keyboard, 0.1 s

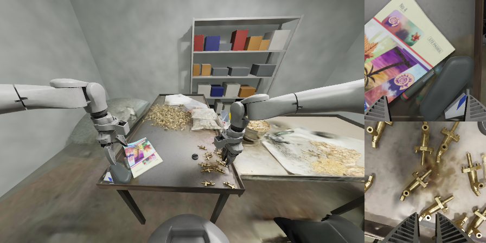R 245 529 385, 1 100 0, -24 0 97, 24. L -343 451 383, 0 100 0, -5 0 -100, 110. Base. Camera 572, -1 54 84, 100 1 0

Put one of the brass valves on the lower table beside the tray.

R> d1 f4 s1 L> x1
